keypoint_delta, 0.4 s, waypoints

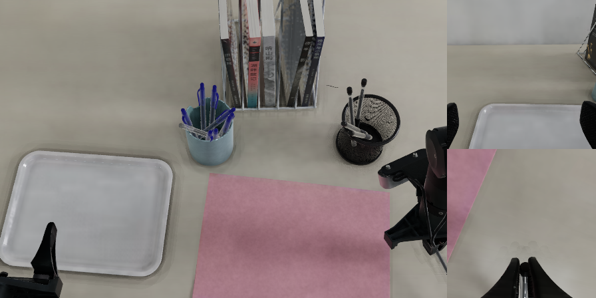R 296 813 201, 14 95 -29, 92 -2 39, 7. L -288 670 181, 6 26 96, 100 0 -6, 100. Camera 853, -2 92 40, 100 2 0

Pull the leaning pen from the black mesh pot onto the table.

R502518498505499497492499491
